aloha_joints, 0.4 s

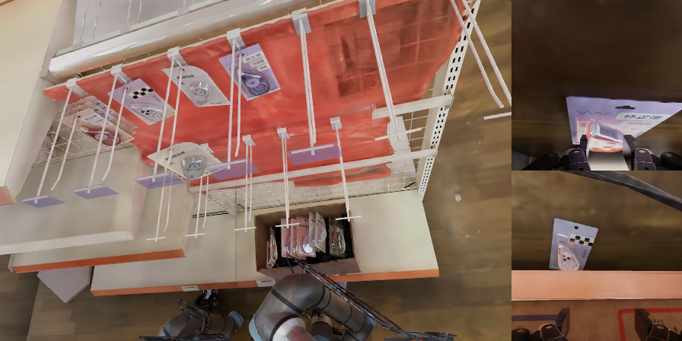R joints 141 27 92 -243 -122 40, 255 7 56, 72 4 -70, -3 100 3, 71. L joints 140 58 35 -232 -126 27, 297 616 -99, 84 9 -53, -11 99 0, 40. Camera 109 -233 1593, 42 29 -86, -2 -94 -33
[2.441, 1.014, 0.607, -4.046, -2.203, 0.476, 0.46, 2.469, 0.463, 1.611, -4.245, -2.138, 0.704, 0.81]

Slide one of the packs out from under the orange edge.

[2.734, 0.967, 0.677, -3.882, -2.408, 0.758, 0.09, 2.611, 0.741, 1.097, -3.783, -2.487, 1.106, 0.82]
